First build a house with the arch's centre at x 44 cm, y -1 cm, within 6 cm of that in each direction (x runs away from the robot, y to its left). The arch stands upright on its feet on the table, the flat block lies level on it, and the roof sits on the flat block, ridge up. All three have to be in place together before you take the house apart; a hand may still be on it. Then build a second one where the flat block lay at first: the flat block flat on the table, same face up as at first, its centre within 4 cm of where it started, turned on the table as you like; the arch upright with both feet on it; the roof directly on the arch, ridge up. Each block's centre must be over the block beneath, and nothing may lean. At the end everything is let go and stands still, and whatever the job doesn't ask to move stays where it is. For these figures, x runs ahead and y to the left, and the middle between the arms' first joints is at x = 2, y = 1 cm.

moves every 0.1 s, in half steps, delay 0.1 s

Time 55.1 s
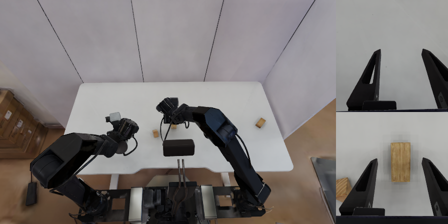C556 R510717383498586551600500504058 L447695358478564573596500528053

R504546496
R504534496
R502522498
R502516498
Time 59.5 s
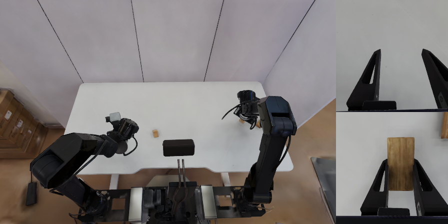C556 R608716387533587537576499435029 L447695358478564573596500528053

R532498506502504500490
R520498505
R516498507502502500490
R516498507
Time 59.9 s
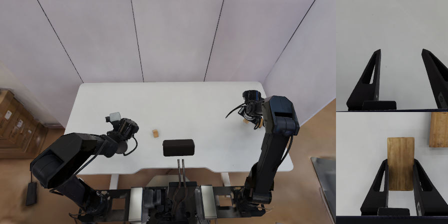C556 R614717387534587536574499432029 L447695358478564573596500528053

R520496505502502498490
R520496505502504498490
R520496507
R518498507
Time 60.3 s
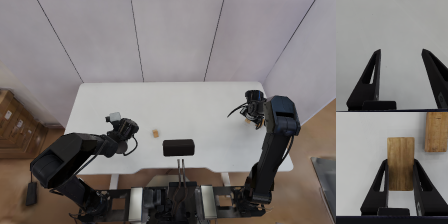C556 R616717387535587536573500431029 L447695358478564573596500528053

R510498505
R504496504
R502496504
R502496504
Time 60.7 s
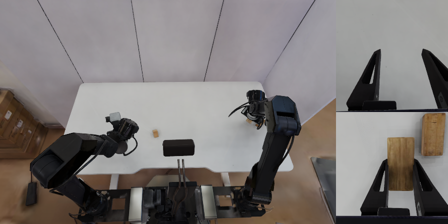C556 R618717387535587536572499431029 L447695358478564573596500528053

R502496504
R502496504
R502496502
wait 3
R516498497
R534496494
R553496489
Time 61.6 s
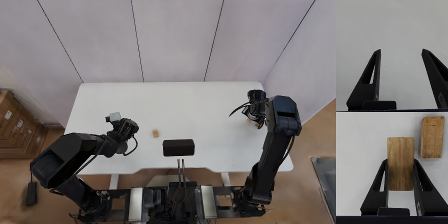C556 R620717388535586536573499432029 L447695358478564573596500528053

R557496487
R543496490
R532504492500500502490
R526512493
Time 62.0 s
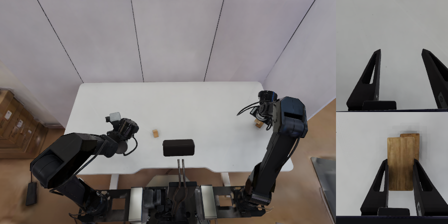C556 R629716386535586537573500431029 L447695358478564573596500528053

R526514491
R521516489
R508518492
R502520496
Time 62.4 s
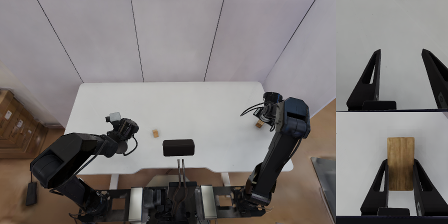C556 R634717386535586538573500432029 L447695358478564573596500528053

R498522496
R498518496
R498516496
R498516496
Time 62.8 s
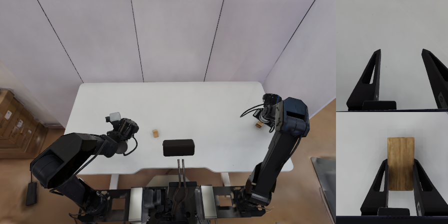C556 R634720386535586538573500432029 L447695358478564573596500528053

R498514496498500500529
R498510496498500500529
R498504496498500500525
R498504496498500500506
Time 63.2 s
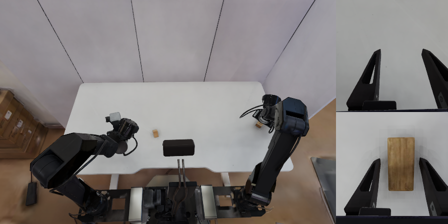C556 R634722386535586538573500432054 L447695358478564573596500528053

R498504496
R498504496
R498504496
hold
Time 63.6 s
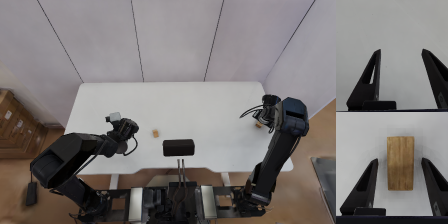C556 R634722385535586537573500432057 L447695358478564573596500528053

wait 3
R500482500
R500464500
R482448503502496500496
R464440506506494498500
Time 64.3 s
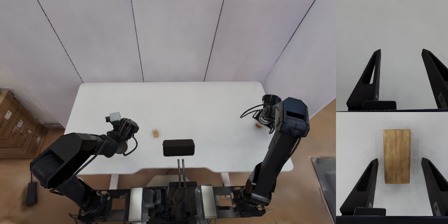C556 R633720384534587535573499432056 L447695358478564573596500528053

R440454503504490498500
R428470498504488498500
R422484494502486498500
R420488492502486500500
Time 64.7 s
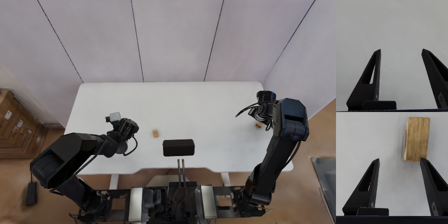C556 R624713384533586539576499436054 L447695358478564573596500528053

R420488496504486500500
R422490494504486498500
R422494494504484498500
R420494494504484498500
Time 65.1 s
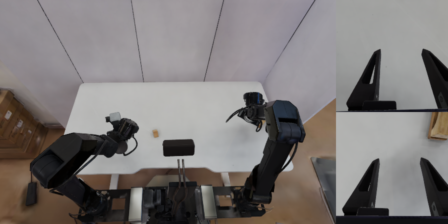C556 R608711382530585543582499443054 L447695358478564573596500528053

R420494494504484500500
R420496494504482500500
R422496494504482498500
R420498492504482498500
